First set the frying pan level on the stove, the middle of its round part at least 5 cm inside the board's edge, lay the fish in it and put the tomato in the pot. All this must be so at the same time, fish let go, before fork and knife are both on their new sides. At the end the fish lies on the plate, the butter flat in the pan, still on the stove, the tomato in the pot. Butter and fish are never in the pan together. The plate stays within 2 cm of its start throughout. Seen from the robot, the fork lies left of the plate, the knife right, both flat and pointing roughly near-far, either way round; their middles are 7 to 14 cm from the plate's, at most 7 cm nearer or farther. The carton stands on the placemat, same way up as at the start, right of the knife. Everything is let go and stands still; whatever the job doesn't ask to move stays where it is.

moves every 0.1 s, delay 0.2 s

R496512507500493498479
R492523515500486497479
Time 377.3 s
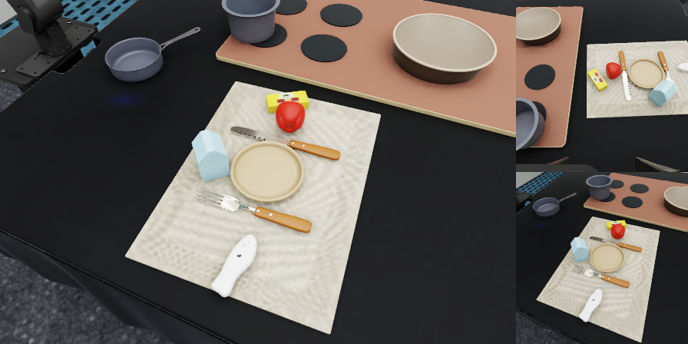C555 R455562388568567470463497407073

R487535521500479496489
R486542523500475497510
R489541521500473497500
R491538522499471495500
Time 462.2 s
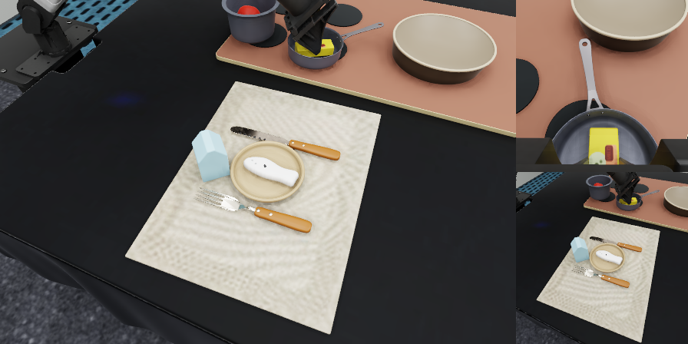C555 R530610409570571507514496401030

R500500501500500500523
R500500501500500500523
R500500501500500500522
hold
hold
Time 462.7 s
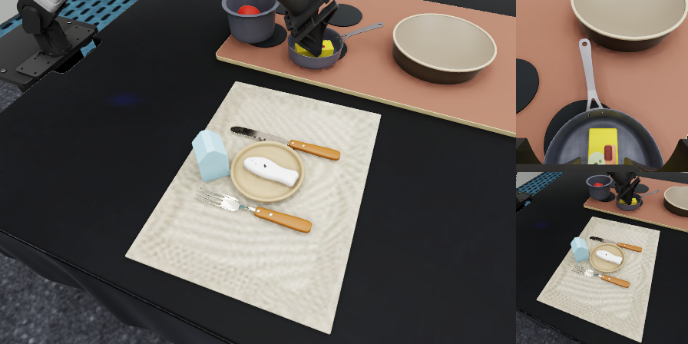C555 R530610409570571507514496401051

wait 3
R500483500
R499466500
R499448494500501499500
R500433488500502497500
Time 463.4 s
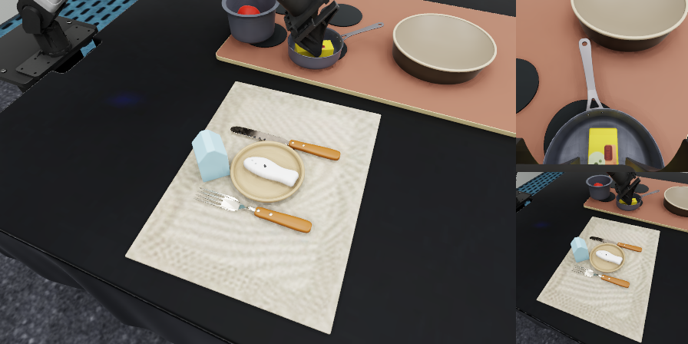C555 R530610409569572507514496401051

R498444474499504497500
R493461462500505498500
R488479462500505500500
R487489460500505500500
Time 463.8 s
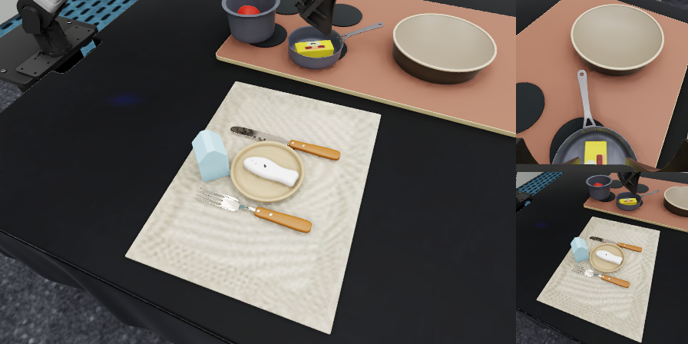C555 R533595405573568505511494401051

R490490462500503498500
R492491464500502497500
R494491462499502495500
R496490459499502493500
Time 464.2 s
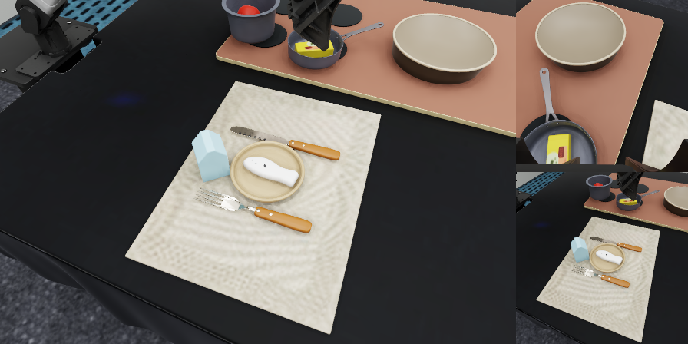C555 R530595390573569498503495400051

R497489459498502492500
R496487458498502491500
R496486459497502490500
R496485460497502490500
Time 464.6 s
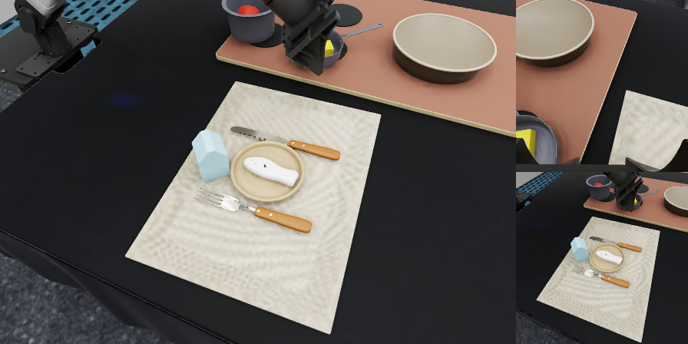C555 R526598376574567494495495400051

R495482460497502490500
R496478459497502489500
R496478459496502489500
R493482459496502490500
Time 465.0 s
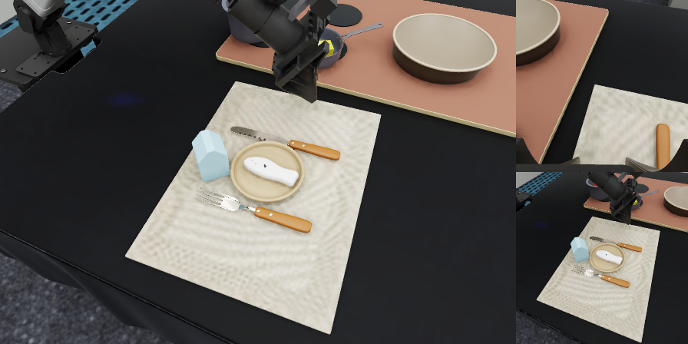C555 R523601362576564488488496401051

R491485460496502491500
R490487462497501491500
R489487461497501491500
R488488461497502491500
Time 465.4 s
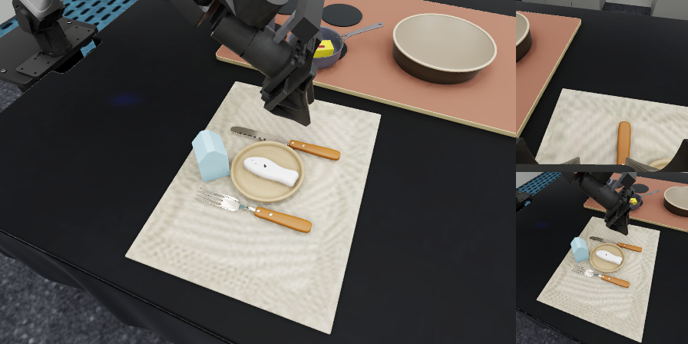C555 R518601348579559482481495402051

R488490462497502492500
R486493462497502493500
R486494463497501493500
R485499464497501494500
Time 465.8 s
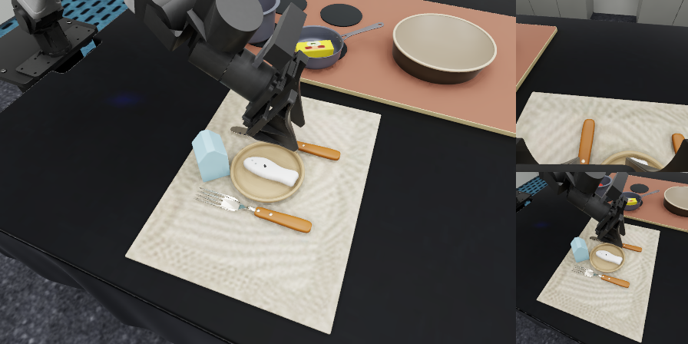C555 R513600334581554476474495403051

R483504465498501495500
R483507468499501496500
R485506473499500496500
R489504479499499497500
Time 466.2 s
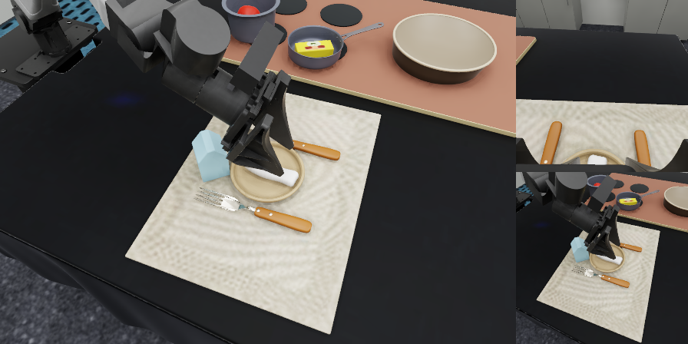C555 R506600321582548470468495405051

R495501489499498497500
R498500492499497498500
R498498493498497498500
R497499492498498498500
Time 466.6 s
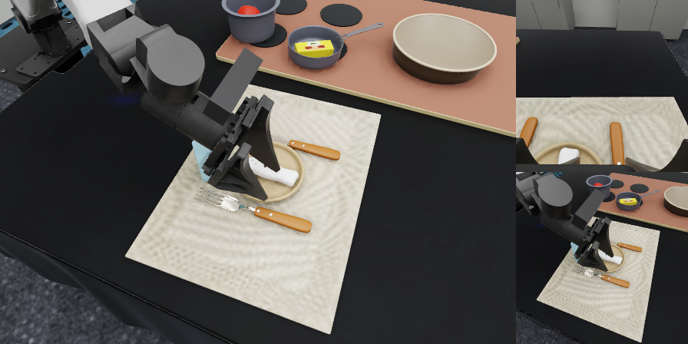C555 R501602314582547467465496406051

R496498490498498498500
R495497489498498498500
R495499490499498498500
R496499491
